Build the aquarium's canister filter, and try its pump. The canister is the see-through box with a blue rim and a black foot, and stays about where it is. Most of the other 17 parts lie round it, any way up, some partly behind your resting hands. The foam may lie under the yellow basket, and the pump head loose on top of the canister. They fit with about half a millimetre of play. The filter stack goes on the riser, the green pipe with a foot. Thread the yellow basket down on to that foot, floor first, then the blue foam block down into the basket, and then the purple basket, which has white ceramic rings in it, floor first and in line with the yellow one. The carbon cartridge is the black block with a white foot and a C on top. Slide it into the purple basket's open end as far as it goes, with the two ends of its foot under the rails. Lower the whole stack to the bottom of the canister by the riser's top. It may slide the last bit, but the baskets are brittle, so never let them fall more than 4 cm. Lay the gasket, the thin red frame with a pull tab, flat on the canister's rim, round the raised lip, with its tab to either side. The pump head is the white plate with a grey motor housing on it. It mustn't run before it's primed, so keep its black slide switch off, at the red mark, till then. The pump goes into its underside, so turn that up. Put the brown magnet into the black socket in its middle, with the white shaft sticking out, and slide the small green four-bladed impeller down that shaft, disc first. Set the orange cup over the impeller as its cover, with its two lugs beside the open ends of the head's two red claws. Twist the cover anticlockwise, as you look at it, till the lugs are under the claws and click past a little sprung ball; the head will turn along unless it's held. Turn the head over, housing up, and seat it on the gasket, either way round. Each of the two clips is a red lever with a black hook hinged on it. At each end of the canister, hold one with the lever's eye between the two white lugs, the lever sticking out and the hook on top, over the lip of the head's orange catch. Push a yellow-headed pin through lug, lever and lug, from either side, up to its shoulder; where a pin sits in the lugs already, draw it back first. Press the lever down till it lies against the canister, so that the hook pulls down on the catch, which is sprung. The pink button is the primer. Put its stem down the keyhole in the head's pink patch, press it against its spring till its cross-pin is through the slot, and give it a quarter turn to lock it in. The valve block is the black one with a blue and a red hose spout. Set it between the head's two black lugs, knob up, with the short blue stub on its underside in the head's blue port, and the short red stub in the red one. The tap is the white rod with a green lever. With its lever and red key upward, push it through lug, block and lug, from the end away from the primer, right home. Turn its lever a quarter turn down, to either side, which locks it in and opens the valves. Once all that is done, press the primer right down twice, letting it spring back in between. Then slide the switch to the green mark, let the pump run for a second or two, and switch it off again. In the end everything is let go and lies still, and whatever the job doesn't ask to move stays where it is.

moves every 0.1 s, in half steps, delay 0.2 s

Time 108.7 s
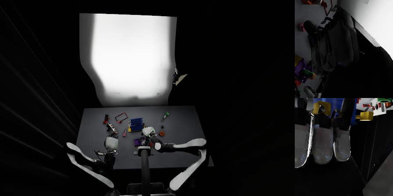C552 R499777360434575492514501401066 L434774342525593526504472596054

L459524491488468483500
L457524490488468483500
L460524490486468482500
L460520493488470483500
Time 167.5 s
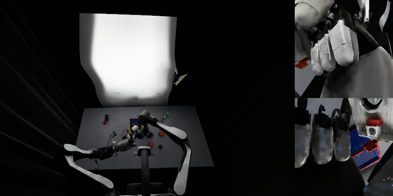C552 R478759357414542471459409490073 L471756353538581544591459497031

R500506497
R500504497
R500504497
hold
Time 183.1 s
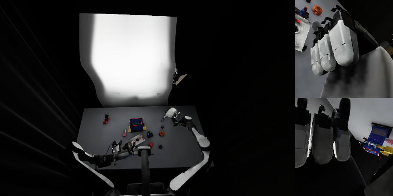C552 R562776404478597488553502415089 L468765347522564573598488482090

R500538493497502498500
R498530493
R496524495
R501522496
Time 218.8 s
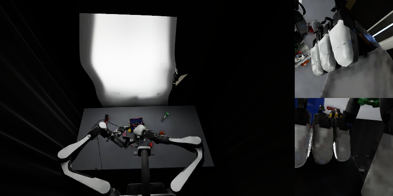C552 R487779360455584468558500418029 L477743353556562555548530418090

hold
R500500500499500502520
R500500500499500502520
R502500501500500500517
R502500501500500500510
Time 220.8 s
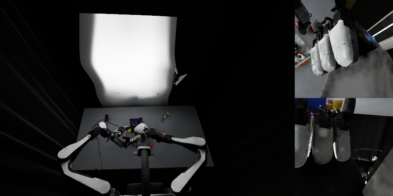C552 R490771361453582468559502419066 L477743353556562555548530418090

R546490485497492500514
R559504479495492494509
R565512477491492488506
R575520474488496486505
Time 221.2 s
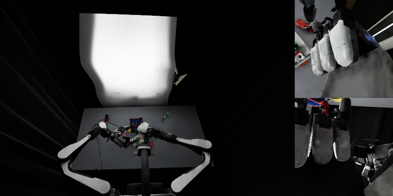C552 R495766359451580464562503422087 L477743353556562555548530418090

R577522475486500485500
R555516484491502488500
R558514489492504487500
R566516490492508481500
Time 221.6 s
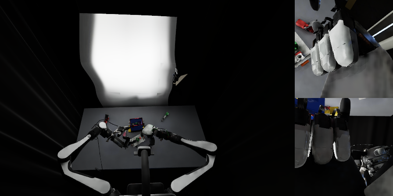C552 R507769354459581457564492424089 L477743353556562555548530418090

R558516489492506481500
R567516498497510478500
R572516502498514476500
R567516501500512477500
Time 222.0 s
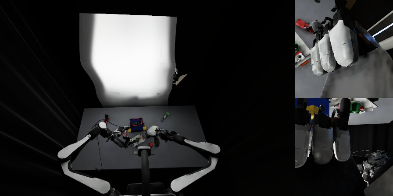C552 R518772352464581453560482422089 L477743353556562555548530418091

R572518507501514476500
R576520512504516475500
R573518513503516477500
R572518517504516478500
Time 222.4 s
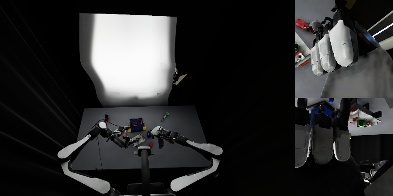C552 R529775353469584455548473417089 L477743353556562555548530418091

R571518522505520481500
R566516522505516481500
R570512530509518482500
R568508536512522484500
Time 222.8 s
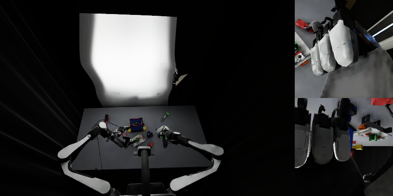C552 R543778357476589461533469411089 L477743353556562555548530418091

R561508529512516484500
R559504535517516488500
R559498545521516489500
R549498535516510489500
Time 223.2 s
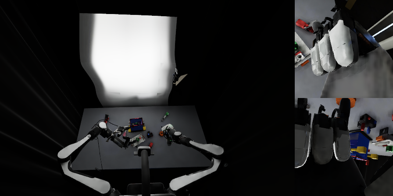C552 R552779362477593470520474405089 L477743353556562555548530418091

R542492537519510495500
R536488545524508498500
R535486547527500498500
R528486546526498502500
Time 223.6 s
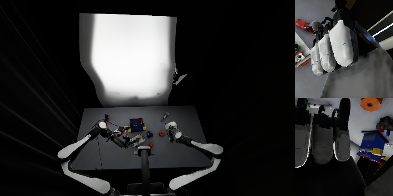C552 R559778370477596485511487402089 L477743353556562555548530418091

R515498534520492503500
R502510524515488504500
R500528513506490499500
R500540503498494496500
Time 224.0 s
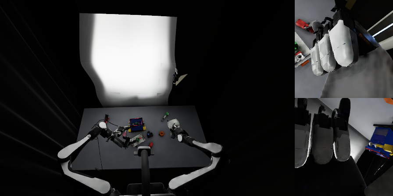C552 R561776378473596499514503401089 L477743353556562555548530418091

R500540500495498496500
R498534499495498496500
R498526499
R498522499497498498500
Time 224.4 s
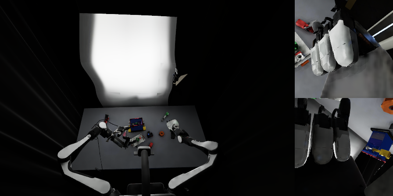C552 R561781379475597498517503402089 L477743353556562555548530418091

R498520499
R500518500
R500518497497498498500
R500516500
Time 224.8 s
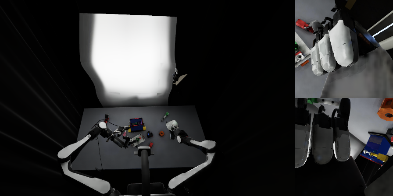C552 R561785379476597497518501402089 L477743353556562555548530418091

R500510500
R501506498
hold
hold
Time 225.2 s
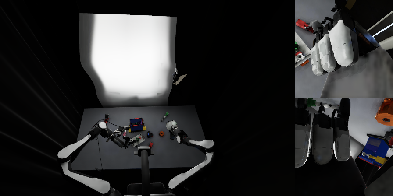C552 R561787379477597496519500402089 L477743353556562555548530418091

hold
R482500501498500509470
R462500504497500518470
R442502504496500525478
R435502506495500526491
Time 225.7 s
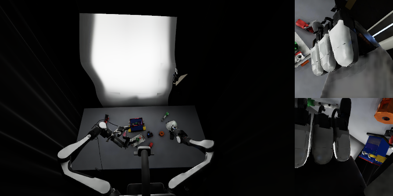C552 R559788379473596495518500402079 L477743353556562555548530418091

R448500509497498520500
R457502507498498516500
R462506504499500514500
R464508505499500514500
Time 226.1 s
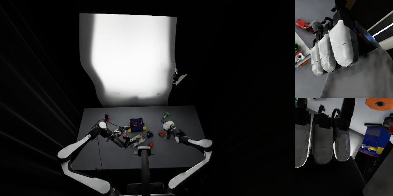C552 R550789378459591491518499402064 L477743353556562555548530418091

R468506503499500512500
R480510503
R488512503
R490514503
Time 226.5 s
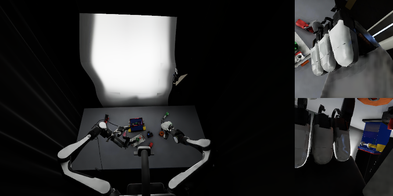C552 R545791378452587490518498402064 L477743353556562555548530418091

R493516500
R494516498
R494514498
R496510499500500500460
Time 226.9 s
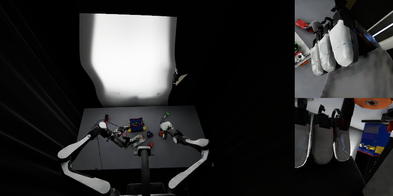C552 R543793379451587490518499402064 L477743353556562555548530418091

R499504502500500500460
R499502502500500500460
R502500501500500500464
R500500500500500500464
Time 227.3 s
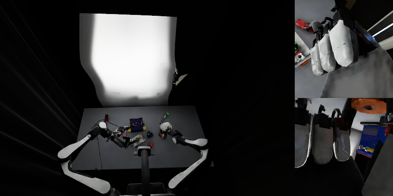C552 R542794379451587490518499402040 L477743353556562555548530418091

R500500500500500500464
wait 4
R499470502 L498486493508504496500
R500440503500502500490 L494472488514508491500
R498446506 L493480490510506493500
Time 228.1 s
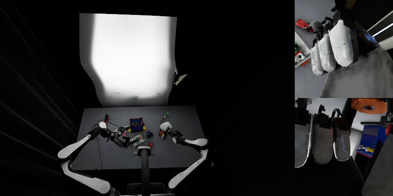C552 R543794378452587489518498402040 L477743353557560556548531418091

R493434512505506504490 L483490482513506492500
R491426508505510504490 L475494473520508490500
R482426504504510505490 L472500474516506492500
R467428500505510506490 L470518477520506490500
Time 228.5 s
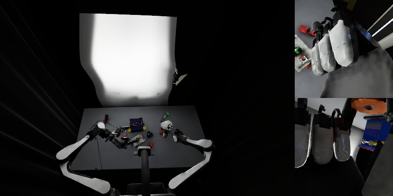C552 R543786379453588491516498401040 L476739351564551558546536419091

R449430494504510508490 L471532478526508485500
R453450492503506510490 L478532489515504494500
R441466488502504511490 L492516501
R432478484501506506490
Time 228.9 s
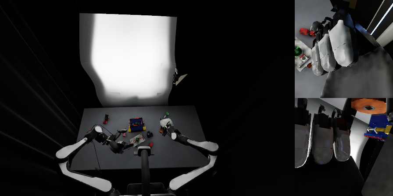C552 R539775378452588496509500400040 L470742345571536560543545422091

R426478484502508507490
R413480476501506508490
R411484472499506504490
R412484474499508504490
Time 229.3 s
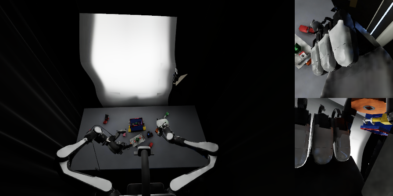C552 R529772375451587499503500400040 L470743345571535561544545422091

R408484473501508506490
R409484471502508504490
R409484471500506503490
R406484472499506504490
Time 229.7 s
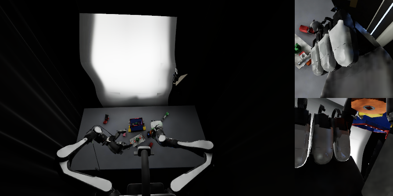C552 R517770371451587502496500400040 L470743345571535561544545422091

R405482473500508503490
R414484475500508503490
R415486473502506504490
R425488476500506503490
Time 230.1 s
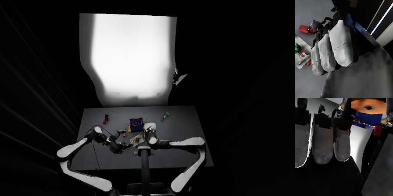C552 R504769366452587504489499401040 L470743345571535561544545422091

R436488479500506503490
R445488483502506504490
R462490491
R474500495502504501490
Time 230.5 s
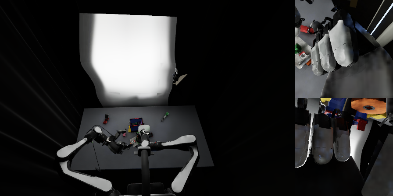C552 R493769361451587506485499401040 L470743345571535561544545422091

R483506500502506501490
R489510502502506501490
R491512498500504500490
R495516496501504498490
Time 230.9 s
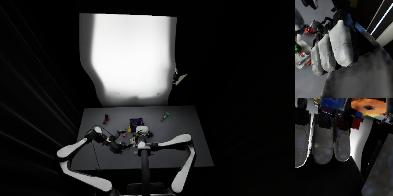C552 R488769360450586509481499402040 L470743345571535561544545422091

R495516496501504498490
R495516496500504500490
R497510498
R498504499
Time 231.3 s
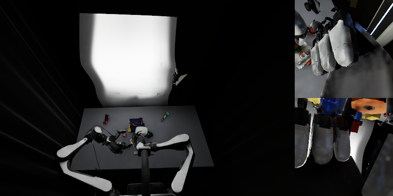C552 R487772360451587510479500402040 L470743345571535561544545422091

hold
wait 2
R500500503501500496490
R501502506500498493490
R499500504
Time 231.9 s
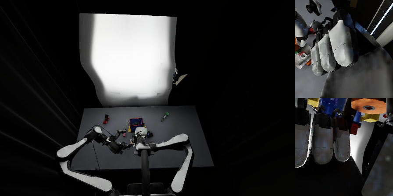C552 R487773360452587511478500402040 L470743345571535561544545422091

hold
R497498500
hold
R497496500
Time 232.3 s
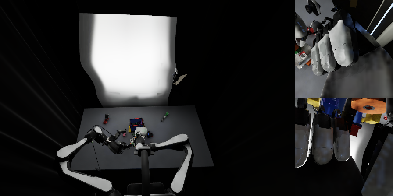C552 R487773360454588511479500402040 L470743345571535561544545422091

R499498502
hold
R500506500
R498512499
R498514499
R501518496
R502520497
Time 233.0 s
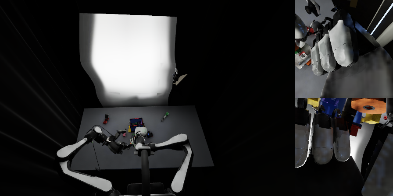C552 R487773360454588511478501402040 L470743345571535561544545422091

R502522497
R502516497
R502516497
R501514498
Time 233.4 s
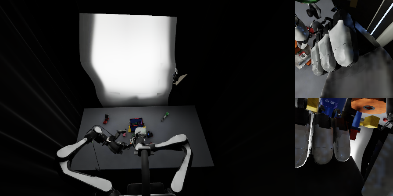C552 R487776360454588511478501402040 L470743345571535561544545422091

R501514498
R502514497
R501510498
R502506497
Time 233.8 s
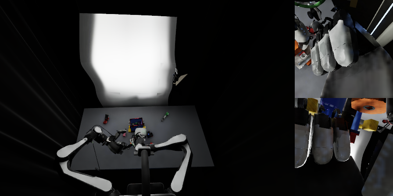C552 R487778360454588511478501402040 L470743345571535561544545422091

R502504497
R502504497
R501504498
R501504498
hold
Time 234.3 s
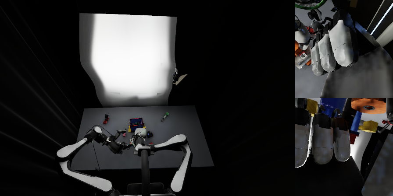C552 R487779360454588511479501402040 L470743345571535561544545422091

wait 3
R502500501
R504502501500500503490
R502504501
R500506500
R500506500
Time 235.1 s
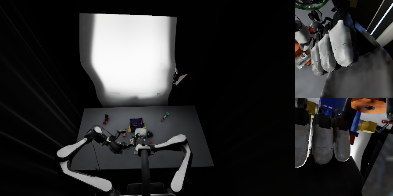C552 R487779360453588511479500402039 L470743345571535561544545422091

R500506500
R502506501
R502506501
R502504501
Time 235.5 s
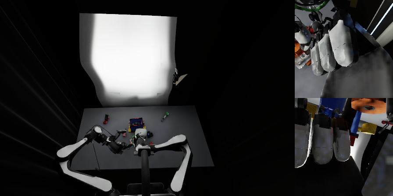C552 R487780360453587511479500402039 L470743345571535561544545422091

hold
R503504500
R503502500
hold
L499514502492498504460
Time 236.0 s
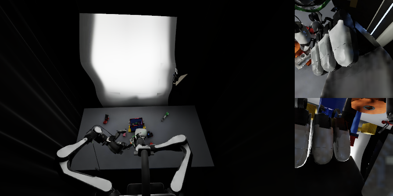C552 R487780360453587511479501402039 L470743345571535561544545422091

L499528504482496507460
L501544506474494511464
L502556504470492513482
L502560504469492511493
